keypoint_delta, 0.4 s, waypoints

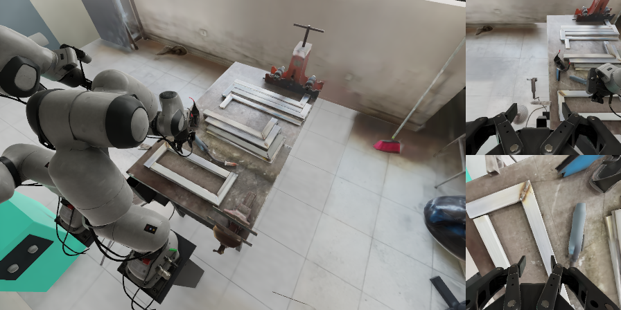R -250 871 636, 0 100 -2, 75 1 66, 55. L -550 560 708, 25 86 44, 87 0 -49, 89. Camera 971, 0 83 56, 100 0 0

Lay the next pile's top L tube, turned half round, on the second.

R510429443479500529518499478
